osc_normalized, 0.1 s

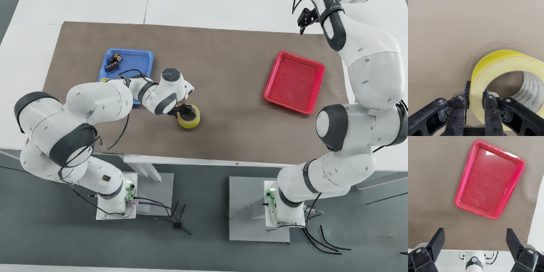R 547 -411 386, -3 -1 -100, 2 -100 1, 88. L 334 121 34, -2 0 -100, 9 -100 0, 19. Camera -183 -6 1142, 35 0 -94, 4 -100 2

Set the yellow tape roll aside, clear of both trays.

[0.000, 0.000, 0.000, 0.000, 0.000, 0.000, -0.98, 0.000, 0.000, 0.000, 0.000, 0.000, 0.000, 0.04]
